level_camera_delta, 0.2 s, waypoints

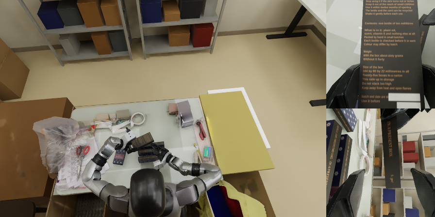R -74 971 358, -78 16 60, -6 -98 19, 54. L -173 974 378, 60 77 23, 43 -7 -90, 61. Camera 1124, -1 84 54, 100 2 0

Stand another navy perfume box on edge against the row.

R497497499514494504502 L504494505498513501486
